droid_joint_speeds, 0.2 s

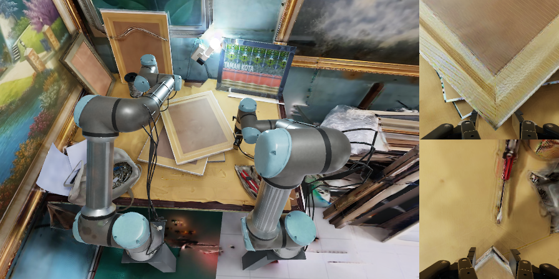R joints 93 -77 121 -134 -89 -61, 472 -141 45, 0 1 -100, -90 44 0, 49. L joints 82 -44 68 -113 -91 -73, 773 316 45, -1 -1 -100, -90 43 0, 49. Camera -198 49 1053, 57 -3 -82, -2 -100 2

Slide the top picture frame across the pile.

[0.40, -0.15, 0.20, -0.07, -0.01, 0.91, 0.45, -0.03, 0.13, -0.25, 0.12, 0.01, 0.48, 0.45]
